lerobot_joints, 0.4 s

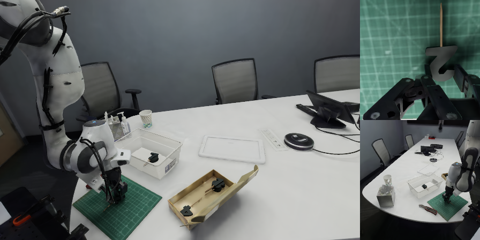R joints 5 46 -4 -140 -13 187 17, 409 31 23, -1 0 -100, 6 100 0, 37. Camera 125 -531 631, 72 52 -46, 55 -83 -9
{"j1.pos": 5.1, "j2.pos": 45.8, "j3.pos": -3.9, "j4.pos": -140.3, "j5.pos": -12.6, "j6.pos": 187.1, "j7.pos": 17.2, "grip.pos": 42}

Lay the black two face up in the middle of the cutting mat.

{"j1.pos": 5.3, "j2.pos": 46.6, "j3.pos": -3.9, "j4.pos": -139.3, "j5.pos": -13.8, "j6.pos": 187.3, "j7.pos": 18.7, "grip.pos": 0}
